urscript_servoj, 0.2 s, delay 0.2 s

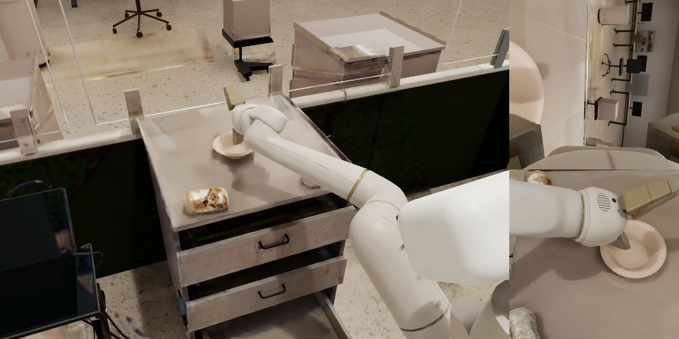R joints 24 47 20 30 -62 45 -42, 976 50 897, 95 9 -31, 31 3 95, 161. Camera -124 418 1554, 74 -30 -60, -38 -93 0
servoj([0.4145, 0.8208, 0.3499, 0.5174, -1.0763, 0.7791, -0.7333])
rq_move(3)

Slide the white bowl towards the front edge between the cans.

servoj([0.4135, 0.8355, 0.3471, 0.5087, -1.0667, 0.7802, -0.7435])
rq_move(1)
